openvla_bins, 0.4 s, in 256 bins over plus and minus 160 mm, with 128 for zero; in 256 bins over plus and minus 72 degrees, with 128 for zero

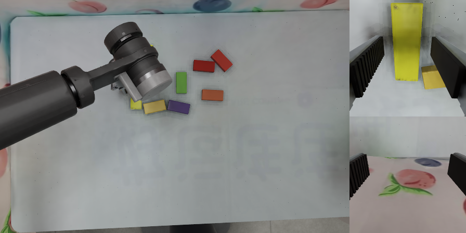R 465 -52 427, -1 2 100, -5 -100 2, 75. L -106 -74 710, -9 12 99, 100 0 9, 49. Camera 737, 3 -5 -100

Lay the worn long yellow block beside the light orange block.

128 128 128 128 128 128 255 150 125 73 130 131 128 255
